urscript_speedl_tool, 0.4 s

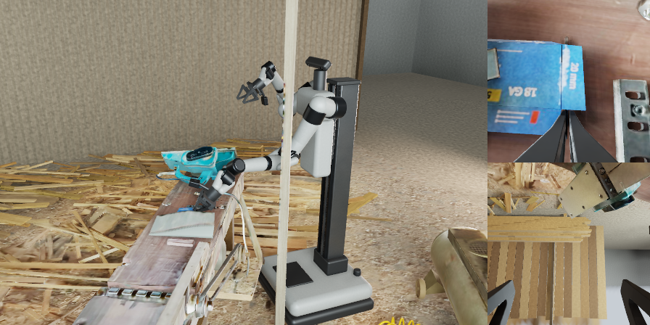R -10 446 2144, -75 60 -26, 34 2 -94, 89. L -201 805 1617, -70 71 -3, -4 1 100, 3. Camera 818, 0 34 94, 100 0 0

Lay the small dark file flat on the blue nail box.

speedl(in_tool([0.000, 0.000, 0.000, 0.00, 0.00, 0.00]), a=5) # right
rq_move(2) # right
speedl(in_tool([0.001, 0.006, -0.011, -0.01, -0.02, -0.01]), a=5) # left
rq_move(255) # left
